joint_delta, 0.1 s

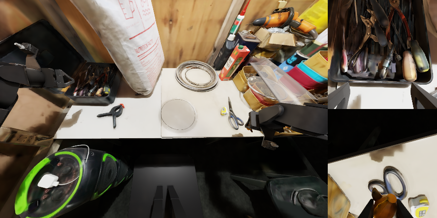R joints -55 78 89 -130 75 71 -36, 361 -397 100, 10 -16 -98, 33 94 -12, 24. L joints 6 -60 3 106 59 13 -65, 544 458 219, 67 0 -74, 1 -100 0, 67. Torso joints 48. Base. Camera 220 26 512, 51 -3 -86, -2 -100 2

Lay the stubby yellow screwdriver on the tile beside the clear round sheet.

R568392400477491623509476 L500500500500500500500501
